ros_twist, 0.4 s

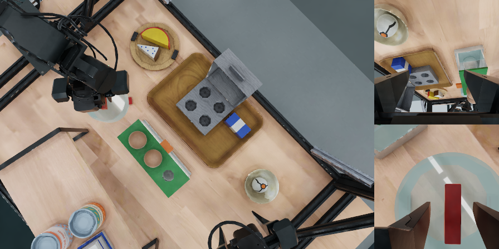R -19 -209 68, 20 28 -94, 81 -59 -1, 40. L -66 260 164, -16 -47 -87, 95 -31 0, 79. Camera -113 39 732, -4 -5 -100, -73 69 0

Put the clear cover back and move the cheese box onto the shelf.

right_twist: {linear: {x: 0.000, y: 0.000, z: -0.001}, angular: {x: -0.01, y: 0.00, z: 0.00}}
right_gripper: {position: 0.000}
left_twist: {linear: {x: 0.000, y: 0.000, z: 0.000}, angular: {x: 0.00, y: 0.00, z: 0.00}}
left_gripper: {position: 0.080}
